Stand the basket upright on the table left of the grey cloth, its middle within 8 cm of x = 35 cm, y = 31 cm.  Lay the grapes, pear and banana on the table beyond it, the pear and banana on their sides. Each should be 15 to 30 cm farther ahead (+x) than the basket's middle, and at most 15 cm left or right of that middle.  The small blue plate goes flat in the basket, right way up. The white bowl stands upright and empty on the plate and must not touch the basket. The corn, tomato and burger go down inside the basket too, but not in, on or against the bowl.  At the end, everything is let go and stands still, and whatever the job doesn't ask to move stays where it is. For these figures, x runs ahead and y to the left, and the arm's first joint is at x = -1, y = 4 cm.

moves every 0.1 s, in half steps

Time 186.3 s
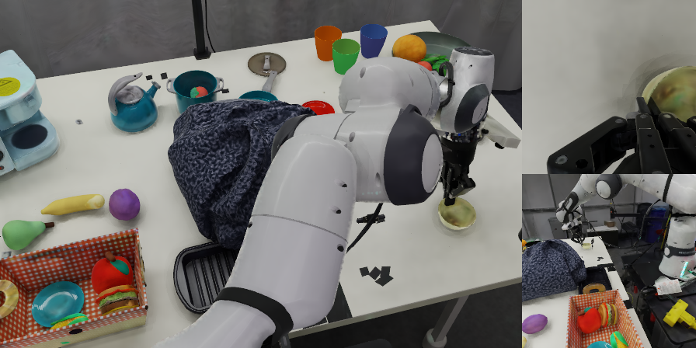C548 R604731437506597475524474406004e529621368

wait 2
R504500498
R504500498
R504500498
hold
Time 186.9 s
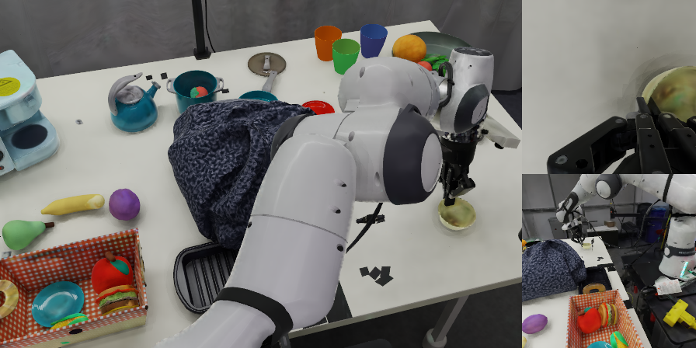C548 R604731437507597475524474406004e529620368

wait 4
R500480502
R500462502
R486440497500502502496
R473428488498504502496
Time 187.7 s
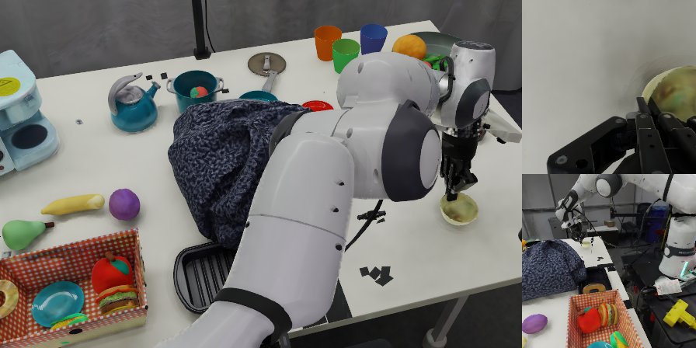C548 R604727438508597476523475406004e528618368

R445432475498512504496
R422440466496518504496
R404452457496524504496
R398460454496526502496
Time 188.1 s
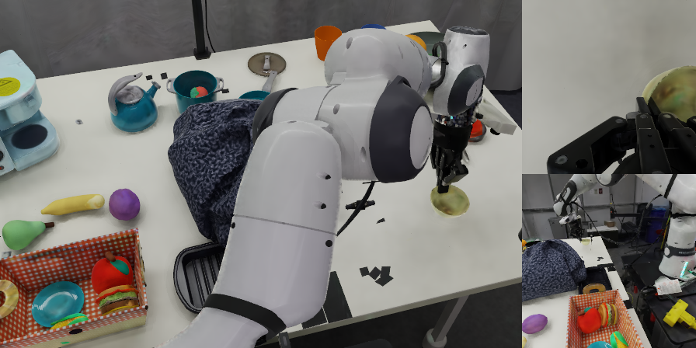C548 R595719436505597475518475405004e522607366

R398466454498526502496
R402468456500526500496
R406468459500526500496
R408466461500526500496
